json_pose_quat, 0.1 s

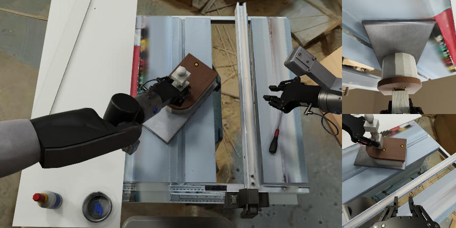R 488 -212 155, 36 56 -75, 84 -55 0, 22. L 525 14 113, 60 -47 -65, 62 78 0, 34. Camera 172 32 909, 33 0 -95, 1 -100 0
{"right": {"position": [0.488, -0.212, 0.155], "rotation": [0.169, -0.822, -0.444, -0.313], "gripper": 0.022}, "left": {"position": [0.525, 0.014, 0.113], "rotation": [0.397, 0.298, 0.857, -0.138], "gripper": 0.034}}

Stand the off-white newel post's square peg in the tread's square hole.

{"right": {"position": [0.489, -0.212, 0.155], "rotation": [0.169, -0.822, -0.445, -0.313]}, "left": {"position": [0.525, 0.014, 0.106], "rotation": [0.398, 0.298, 0.857, -0.138], "gripper": 0.000}}
